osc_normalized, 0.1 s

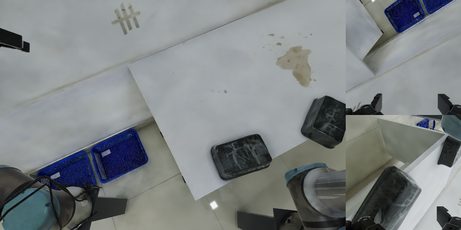R 329 -500 71, 38 76 -53, -27 63 72, 88. L 369 455 310, 47 -1 -88, 0 100 -2, 87. Camera 71 14 657, 40 7 -91, 11 -99 -3

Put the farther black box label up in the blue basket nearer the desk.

[-0.011, -0.011, -0.024, 0.102, 0.030, -0.023, -1.00, 0.000, 0.000, 0.000, 0.000, 0.000, 0.000, -1.00]
